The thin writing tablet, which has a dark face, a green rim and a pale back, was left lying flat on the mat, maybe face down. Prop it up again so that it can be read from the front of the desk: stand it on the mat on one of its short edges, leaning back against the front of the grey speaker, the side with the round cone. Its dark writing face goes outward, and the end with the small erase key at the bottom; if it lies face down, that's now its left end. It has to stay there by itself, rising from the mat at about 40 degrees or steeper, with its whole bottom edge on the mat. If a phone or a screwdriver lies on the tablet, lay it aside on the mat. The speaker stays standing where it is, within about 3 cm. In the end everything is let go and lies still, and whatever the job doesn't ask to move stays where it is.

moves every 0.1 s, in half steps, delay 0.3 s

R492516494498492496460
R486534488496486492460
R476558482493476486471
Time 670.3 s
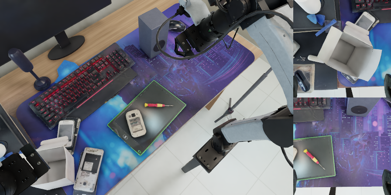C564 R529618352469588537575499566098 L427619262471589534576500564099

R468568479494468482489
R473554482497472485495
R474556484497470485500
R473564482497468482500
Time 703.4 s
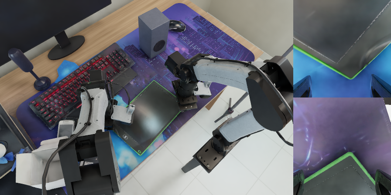C564 R534689337499600501518501402082 L463689316500600501492500400067

R503514500 L500518500
R503510500 L502512501
R501508498 L502508501
R503506500 L500508503
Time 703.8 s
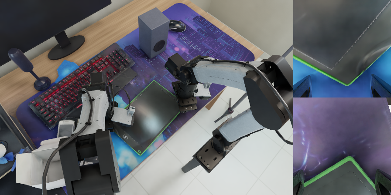C564 R534691336499600501518501402082 L463691314500600500492500400067

R502506501 L500506503
R502502501 L500506503
L502506501
L502506501
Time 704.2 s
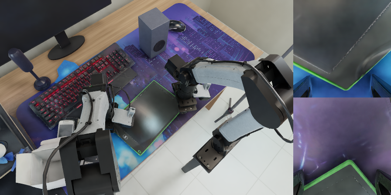C564 R534693336499600501518501402082 L463693314500600499491499400067

L502506501
L502506501
L500506500
L502506501
R498498509500494500500 L502502494501492498500
R496496515500488500500 L504496485501486498500
R488496529500476500500 L510496469501474498500
R482496543503466500500 L516496456500464497500
R477494549503458500500 L523498448500458497500
R477494546503456500500 L527496449500454497500
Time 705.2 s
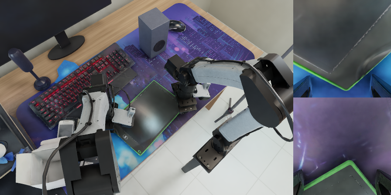C564 R534693336499600500521500402082 L463693313500600500494500400067

R474494543502454501500 L532498446500454497500
R474494541503454503500 L537496447501452496500
R471494538503454503500 L541496445501452496500
R469494534502454504500 L544498448501450496500
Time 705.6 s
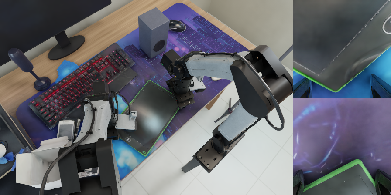C564 R531693342500600500538500408082 L465693306499600500511500401066

R466494531500454503500 L548496449502450494500
R464494527500454503500 L550496450502450494500
R462494523500454503500 L552498450502450494500
R460494516500454503500 L551498454504452493500
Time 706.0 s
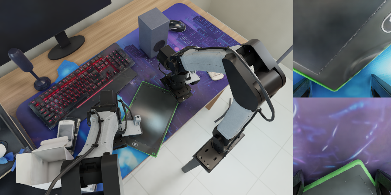C564 R528693347501600500557500418082 L471692297498600500531500405066

R500500500500500500500 L500500500500500500500
R500500500500500500500 L500500500500500500500
L485500521500508500500
L487498518
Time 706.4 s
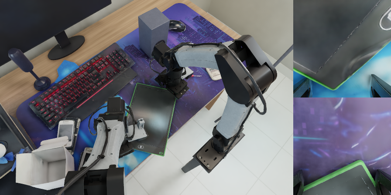C564 R524693350501600500571500429082 L475692291497600500545501410066

L487498518
L488498514
L488498514
L488498514
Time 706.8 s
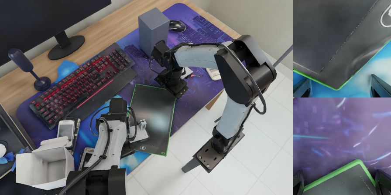C564 R524693350501600501571500429082 L476692291497600498542500409066

R498498499499498502500 L494494513505486497500
R495494496499496504500 L500492513508476491500
R484494500499484504500 L515492497508464491500
R473494504499472504500 L528492482506456492500
R464494509499462504500 L541492469505452494500
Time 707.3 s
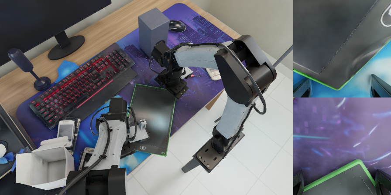C564 R524693350501600501571500429082 L476692291497600498542500409066

R453494513499454504500 L552494463505450494500
R447494510499452504500 L559494464505450494500
R500500500500500500500 L500500500500500500500
R500500500500500500500 L500500500500500500500
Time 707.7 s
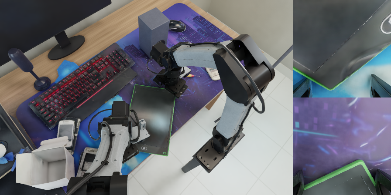C564 R522693351501600501577500437082 L478692289498600499555500417066

R503500497 L506496508506494500500
L502498504504492498500
L502498504504494498500
L502498504503494500500
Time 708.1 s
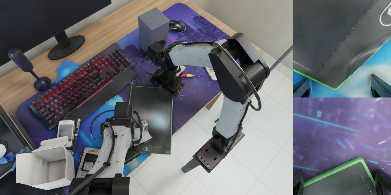C564 R519693351501600501582500443082 L479692287497600498555500416066

R500494500502500507500 L506492505502488491500
R498490499507502514500 L508488506502484486500
R500490497505502512500 L508488506502486486500
R501492496502502510500 L509488511503490487500
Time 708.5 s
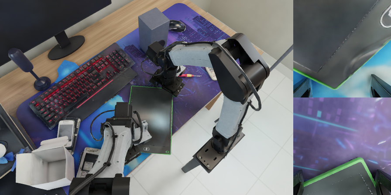C564 R519693351501600501582500443082 L480692287497600498556500417066

R498492499499502507500 L509488511503492490500
R498494499499502507500 L508488509503494490500
R497494500499500507500 L508488509502494491500
R497494500 L508488509502494491500
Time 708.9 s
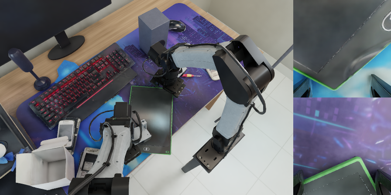C564 R519693351498600503582504443082 L480692287499600498559499419066

R496494499 L507488511504496493500
R496494499 L503490513504496495500
R496494502 L500490513
R496494502 L497492510
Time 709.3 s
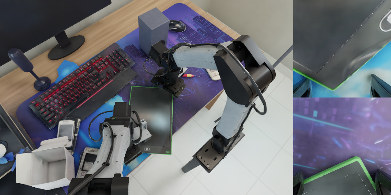C564 R520692351496600502582504442082 L481692287502600497560496420066

R497494503 L495496506
R497494503 L493498502
R497496503 L494498500
R499496504 L496498502
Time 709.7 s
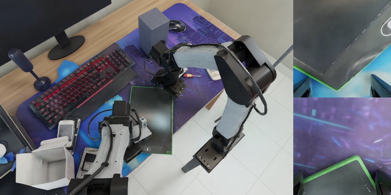C564 R520692351496600502582505442082 L482691288505600498561496421066

R499498504 L496498502
R499498504 L496498502
R500498503 L496500499
R500498503
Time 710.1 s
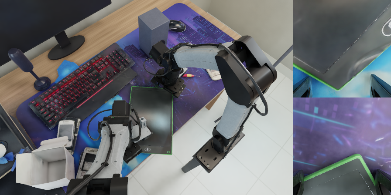C564 R519692350495600502582506443082 L482691289505600499561496421066

hold
hold
hold
hold
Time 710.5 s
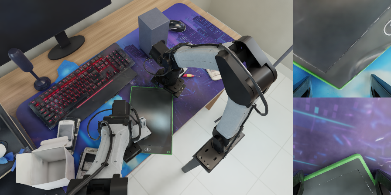C564 R519692350494600502582506443082 L481691289504600499561497421066

R497498503 L509502486499498502500
R497498503501498498500 L518504476497494500500
R488498505501488498500 L530504465497484500500
R478498505501478498500 L540504458496478499500
R468498507501472498500 L548502459498472499500
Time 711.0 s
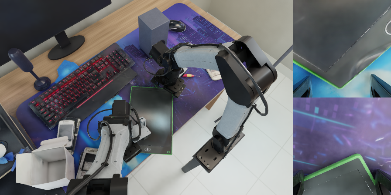C564 R519692350495600502582506443082 L481691289503600499562497422066

R465502504501468498500 L548504459497468497500
R463508500498466496500 L550506459497466497500
R467516496497466495500 L548508465498466496500
R464516496495464496500 L550506466500466494500
